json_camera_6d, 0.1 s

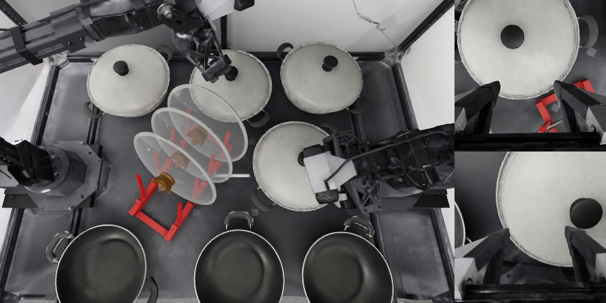R 214 62 505, -16 31 94, -21 -94 27, 56. L -27 -204 512, 29 3 96, 51 84 -18, 56. Camera 691, 0 -28 -96
{"right": {"position": [0.214, 0.062, 0.505], "rotation": [-0.963, 0.155, -0.220, -0.213, -0.939, 0.270], "gripper": 0.056}, "left": {"position": [-0.027, -0.204, 0.512], "rotation": [0.809, -0.541, -0.229, 0.512, 0.841, -0.177], "gripper": 0.056}}

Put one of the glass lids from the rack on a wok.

{"right": {"position": [0.220, 0.126, 0.465], "rotation": [-0.878, 0.353, -0.323, -0.440, -0.861, 0.256], "gripper": 0.057}, "left": {"position": [-0.058, -0.161, 0.458], "rotation": [0.845, -0.462, -0.269, 0.455, 0.886, -0.090], "gripper": 0.057}}
